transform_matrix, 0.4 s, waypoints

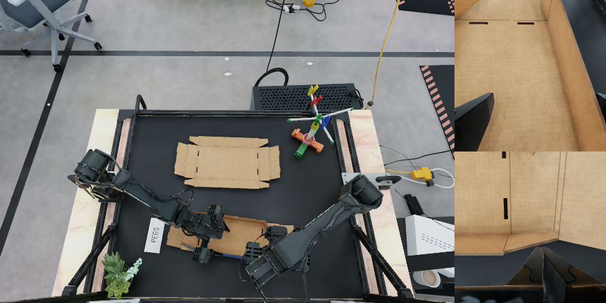R -237 -129 80, 0 -1 -100, -12 -99 1, 0. L -183 35 48, -31 -68 -66, -95 28 16, 80. Camera -294 19 1025, 42 0 -91, 1 -100 0
right matrix: 0.993 -0.122 0.004 -0.237 -0.122 -0.992 -0.015 -0.129 0.006 0.014 -1.000 0.080; gripper: 0.000
left matrix: -0.074 -0.948 -0.308 -0.183 -0.675 0.275 -0.685 0.035 0.734 0.157 -0.660 0.048; gripper: 0.080

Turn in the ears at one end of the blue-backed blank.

right matrix: 0.993 -0.121 0.004 -0.256 -0.121 -0.992 -0.017 -0.128 0.006 0.016 -1.000 0.066
left matrix: -0.081 -0.949 -0.304 -0.183 -0.683 0.275 -0.677 0.035 0.726 0.152 -0.671 0.048
